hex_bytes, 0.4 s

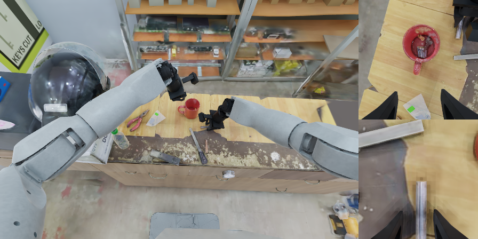R 172 875 436, -38 93 -5, -11 0 99, 34. L 15 678 503, 32 93 18, 26 10 -96, 49. Base. Head 0 62. Camera 892, 1 88 48, 100 -1 0

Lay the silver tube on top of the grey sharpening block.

7B38127F17FD7FA7F9FFF800800800800800800727800800800800800
